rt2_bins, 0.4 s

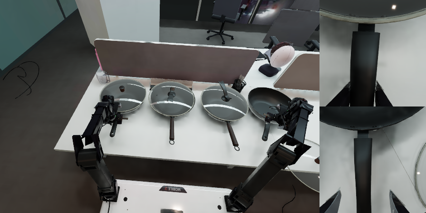R 397 -582 144, 28 -16 -95, -49 -87 0, 60. L 373 360 95, 31 4 -95, 6 -100 -2, 28. Camera -113 72 874, 63 2 -78, 7 -100 2

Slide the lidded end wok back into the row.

0 128 128 128 128 128 128 78 130 136 122 127 131 123 93
